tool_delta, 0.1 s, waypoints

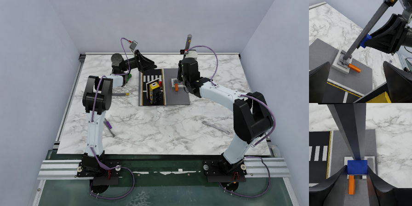R 159 691 588, -2 43 90, 100 1 2, 28. L -4 661 620, 96 -14 26, 14 -57 -81, 85. Camera 840, 0 87 49, 100 0 0

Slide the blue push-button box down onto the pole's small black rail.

R490501502499499499472 L500500500500501500501
